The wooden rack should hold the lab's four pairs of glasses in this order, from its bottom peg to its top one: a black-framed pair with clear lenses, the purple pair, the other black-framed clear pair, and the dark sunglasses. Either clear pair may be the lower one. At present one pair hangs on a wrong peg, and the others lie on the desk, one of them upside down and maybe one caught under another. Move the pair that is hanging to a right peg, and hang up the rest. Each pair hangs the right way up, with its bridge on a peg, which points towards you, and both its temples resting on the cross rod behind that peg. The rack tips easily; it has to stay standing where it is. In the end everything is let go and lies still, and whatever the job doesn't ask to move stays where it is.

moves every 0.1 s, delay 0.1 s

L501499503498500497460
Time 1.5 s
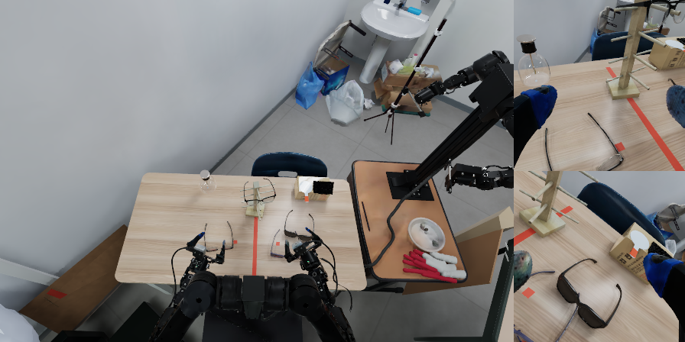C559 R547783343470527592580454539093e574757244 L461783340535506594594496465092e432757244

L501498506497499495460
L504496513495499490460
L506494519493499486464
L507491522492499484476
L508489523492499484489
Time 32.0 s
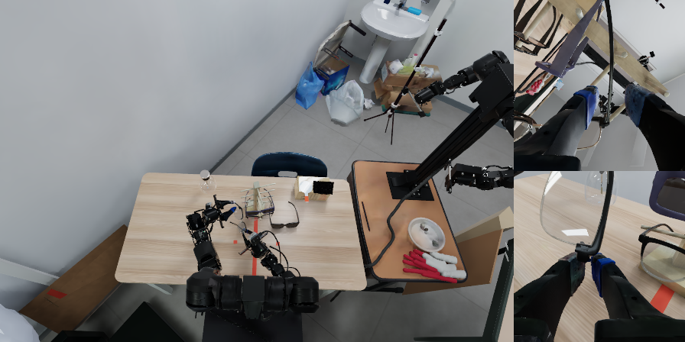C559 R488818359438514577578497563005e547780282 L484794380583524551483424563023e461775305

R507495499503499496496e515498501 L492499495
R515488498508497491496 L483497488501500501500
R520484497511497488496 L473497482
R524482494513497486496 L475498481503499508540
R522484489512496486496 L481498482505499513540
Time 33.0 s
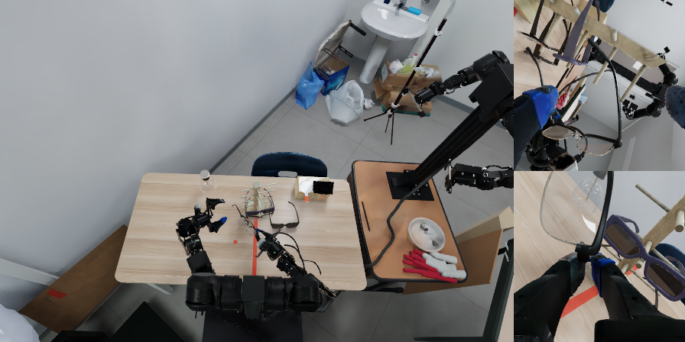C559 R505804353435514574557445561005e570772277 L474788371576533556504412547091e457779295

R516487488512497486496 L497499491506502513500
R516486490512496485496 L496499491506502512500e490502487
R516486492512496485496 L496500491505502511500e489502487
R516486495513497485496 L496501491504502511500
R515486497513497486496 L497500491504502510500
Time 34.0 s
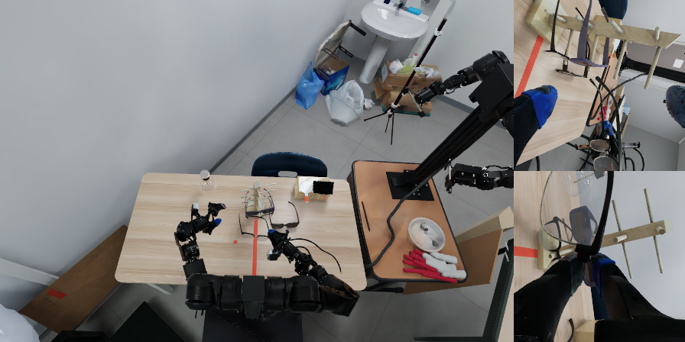C559 R520793350433519572509406533005e585758275 L471784365568544559533410529091e452780288

R515483519515497486496 L499502495501501504500e491499493
R515483523515497486496 L498503496500500503500
R515485523514497487496 L499503496500501502500
R511490517509499491496 L499502497
R509492515507499493496 L499502498
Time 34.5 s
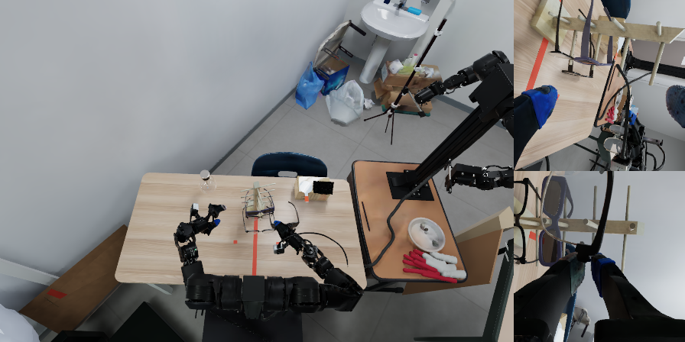C559 R526786358434518572487402513005e587755278 L470784364567545559536411527091e450780287

R507493514507499494496 L500502498
R507492514506499494496 L500502498499500502500
R505493512505499496496 L500502497
R504494510505499497496 L500502498
R504496507504500498496 L499502499
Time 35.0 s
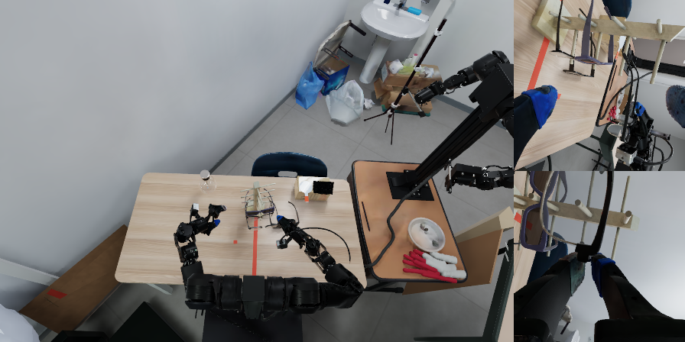C559 R529785363434519572477403505005e587754281 L470784363567546559538411527091e450780286

R502495507503500498496
R502495508504499498496
R503494509504499497496 L500501499500500501500
R503496507503500498496
R501495504
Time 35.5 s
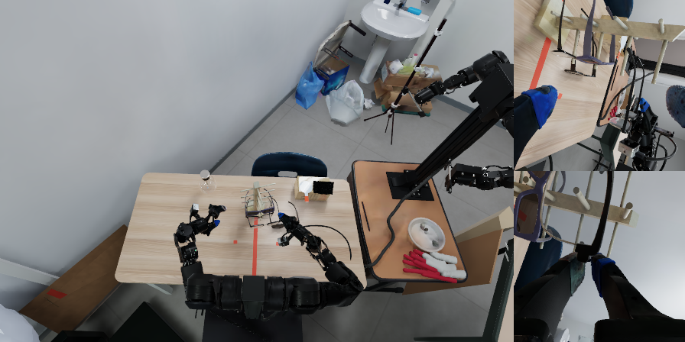C559 R530783366434519573473404501005e587755282 L470784363566547559538412527091e449780286

R501498502
R500498502
R500498502
R500497501
R500498501
hold
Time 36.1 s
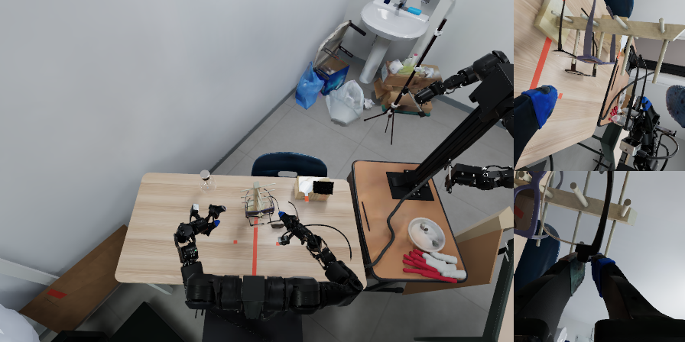C559 R530783366434518573473404500005e587755283 L470784363566547559538412527091e449780286

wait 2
R500500503
R500500506501500499496
R498500516
R496500523500500499496
R493500528
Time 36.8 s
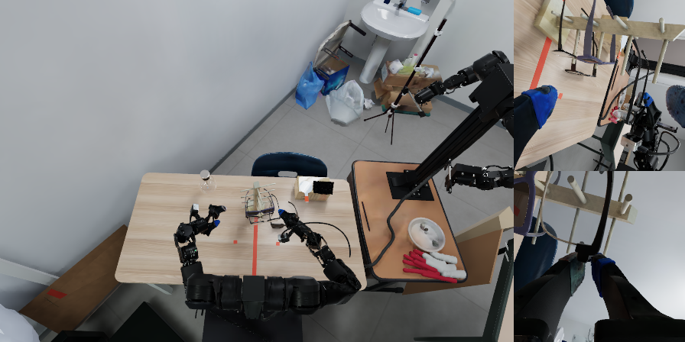C559 R530783372434518573472404499005e585757286 L470784363566547559538412527091e449780286

R492500528
R491502525498500499496
R492502524496500498496
R492503522493500498497
R493504520491500498496
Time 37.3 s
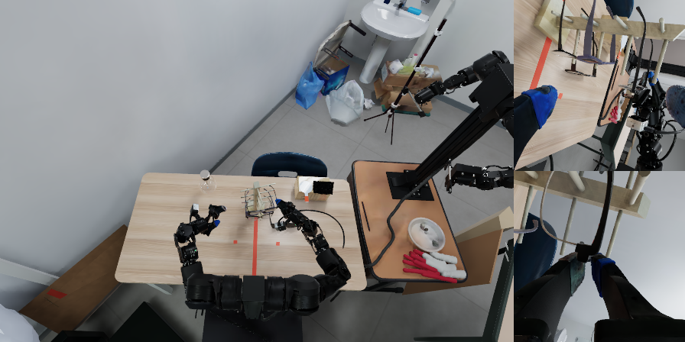C559 R527784384435524572470405504005e578760296 L470784363566547559538412527091e449780286

R494506517493500498496
R495508515495500498496
R496511510496500498496
R497512507
R498511504
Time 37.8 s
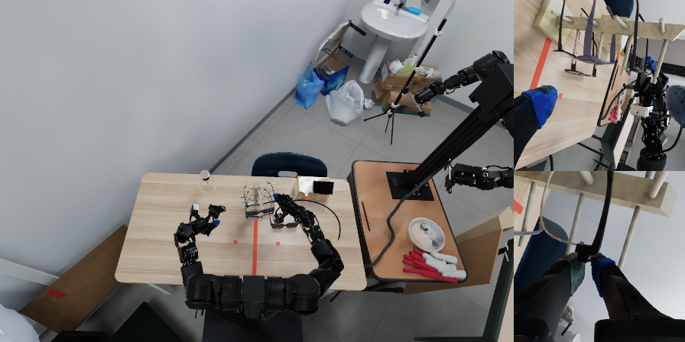C559 R526788390436531570468406513005e574760303 L470784363566547559538412527091e449780286

R498511502
R498508501
R498506500
R499503499
R499501499
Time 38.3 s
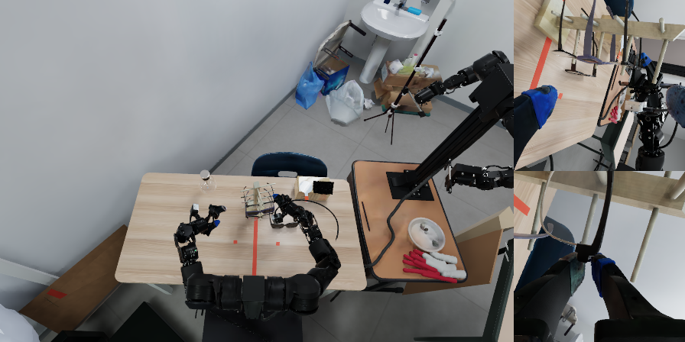C559 R525791391436532570468406513005e572761304 L470784363566547559538412527091e449780286

R499501499500499500521
R499501499500499500521
R502501499500499500515
R505501498
R513501498
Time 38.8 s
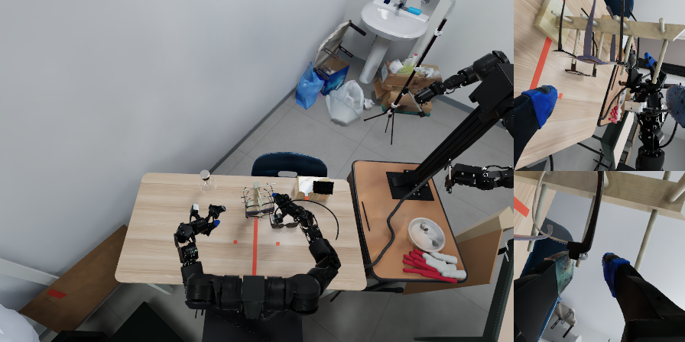C559 R525791391435531569468406513024e573760304 L470784363566547559538412527091e449780286

R520500497
R526501496
R528501496499502500500
R527502497497505503500
R523506496495507506500
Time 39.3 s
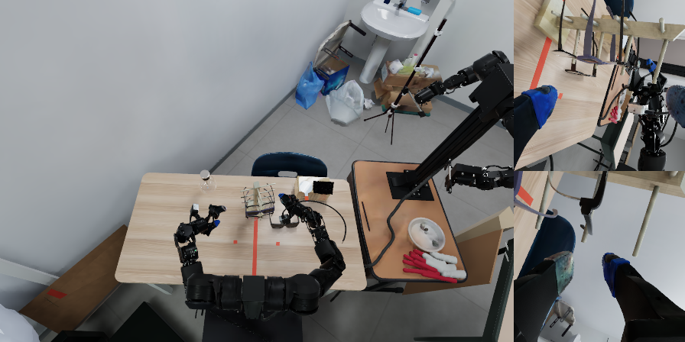C559 R535789390436531570470406513024e576759301 L470784363566547559538412527091e449780286

R517510495492510509500
R513513495490513510500
R510513495489513511500
R508512495490513512500
R510512496490513511500
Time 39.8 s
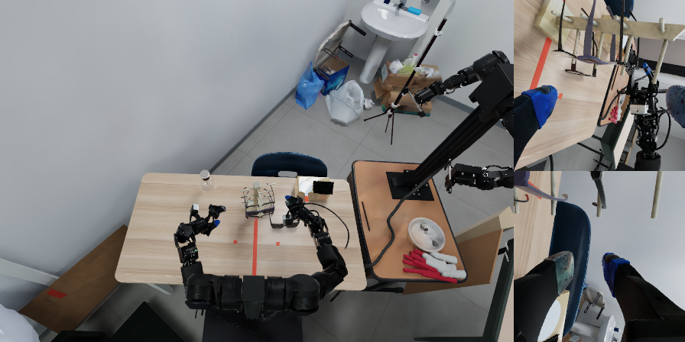C559 R541793388445529578492405530024e577761297 L470784363566547559538412527091e449780286

R508513495490513511500
R507512495490513512500
R506512494490512512500
R508512495490512512500
R508512495490513512500
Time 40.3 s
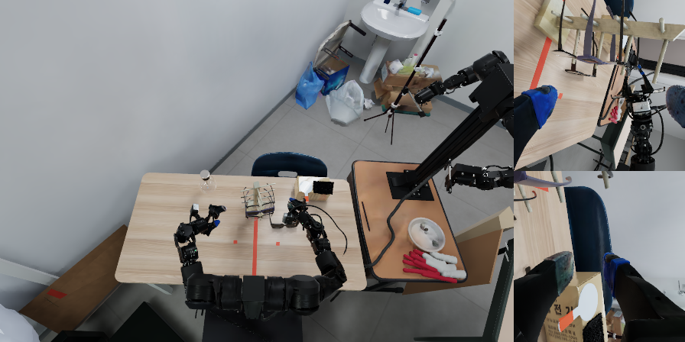C559 R545797387456532584519412543024e576764292 L470784363566547559538412527091e449780286

R508512495490513512500
R507512494490513512500
R507512495490513512500e491511490
R507512495490512512500e490511491
R507511495490513513500
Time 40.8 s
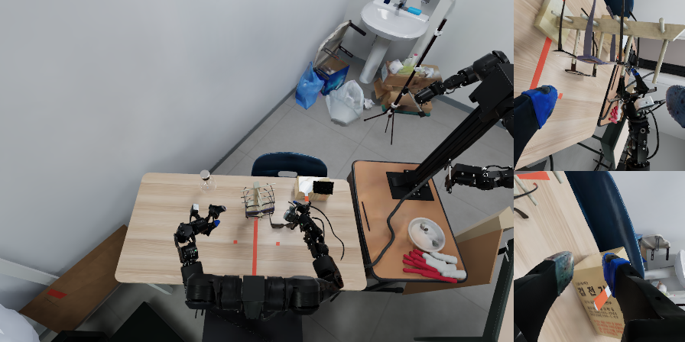C559 R549801386468537587547426549024e573768289 L470784363566547559538412527091e449780286

R508512495490513512500
R507512495490513512500
R507511495490513512500
R507511495490513512500
R507511495490512512500
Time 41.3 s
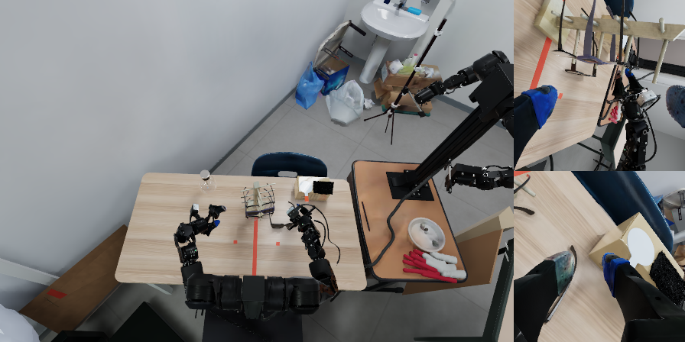C559 R553806385480546587572447545024e569772287 L470784363566547559538412527091e449780286

R507511495490512512500
R508511495491513512500
R507511495491513512500
R507511495490513512500
R509511496490514512500
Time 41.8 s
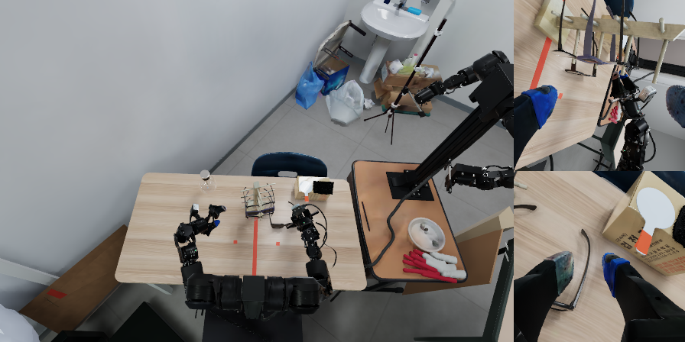C559 R556810383487556582589471535024e565774287 L470784363566547559538412527091e449780286

R510510497491514512500
R509510497491513512500
R509510496491513512500
R507509500494510508500
R505509502497506505500
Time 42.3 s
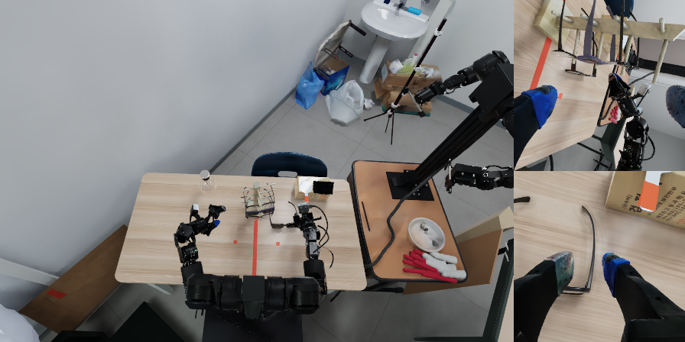C559 R559816381491565575598493518024e561775288 L470784363566547559538412527091e449780286

R502510502498503503500
R502508501498503502500
R502507502498503502500
R502507502498503502500
R502507502499503503500
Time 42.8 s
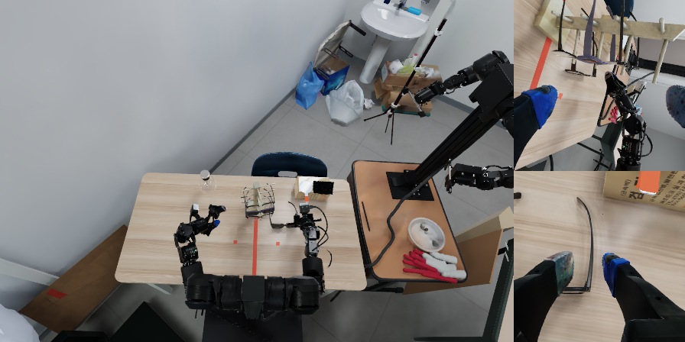C559 R560820381492568573599497514024e560775290 L470784363566547559538412527091e449780286

R501504502
R501502501
hold
hold
hold
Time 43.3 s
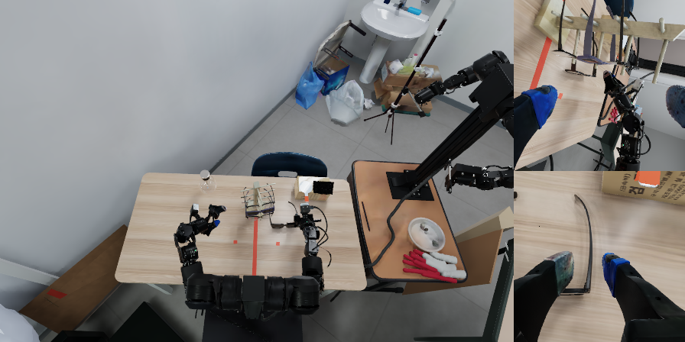C559 R560821382492568573599498512024e559775292 L470784363566547559538412527091e449780286

R501503501
R500508502
R500516504
R499522505499501500500
R497523504
R497520504
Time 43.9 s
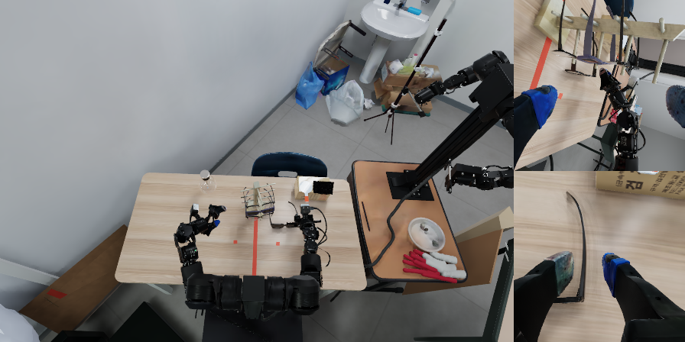C559 R561829384494568573600500509024e558774295 L470784363566547559538412527091e449780286

R498513503
R498507502
R498503501
R498501500
R498501500500499499476
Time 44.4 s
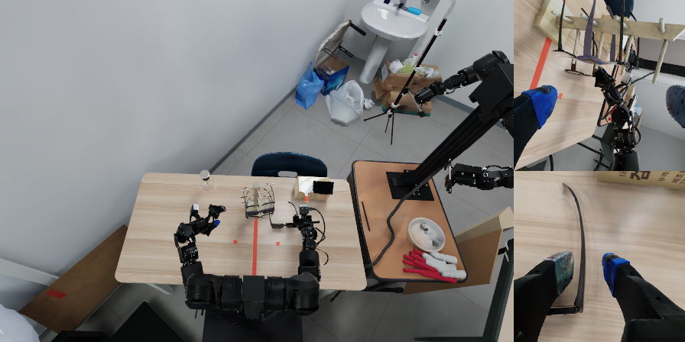C559 R561832385494568573600500509024e557773299 L470784363566547559538412527091e449780286

R498501500500499499476
R498501500500499500489
hold
R502500499
R504500499
